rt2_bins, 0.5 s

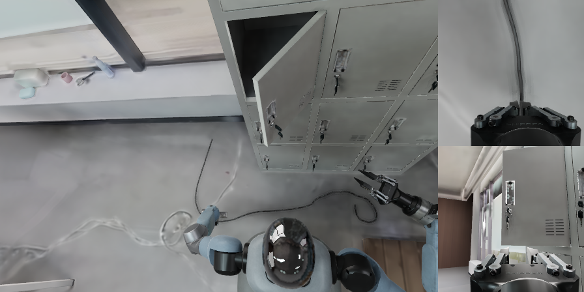R 294 -231 983, 45 86 24, 88 -47 0, 30. L 219 483 33, -2 13 -99, -99 -11 1, 6. Camera 4 1 1953, 36 25 -90, 10 -97 -23

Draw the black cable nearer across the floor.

0 128 128 128 128 128 128 178 126 139 122 128 128 128 255
